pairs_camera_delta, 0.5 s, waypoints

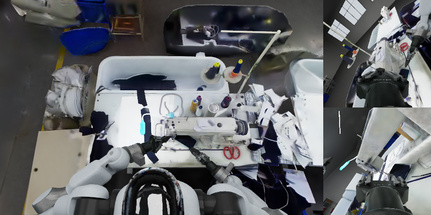R 177 243 1333, -71 -60 35, 42 3 91, 47. L 43 148 1146, 80 -27 54, 6 93 37, 0. Camera 1416, -1 -39 -92

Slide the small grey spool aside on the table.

R: position x=+97 y=+23 z=-9 rotation rx=+24.3 ry=+44.1 rz=-5.3 grip=+1 | L: position x=+0 y=+0 z=+0 rotation rx=-0.1 ry=+0.0 rz=+0.0
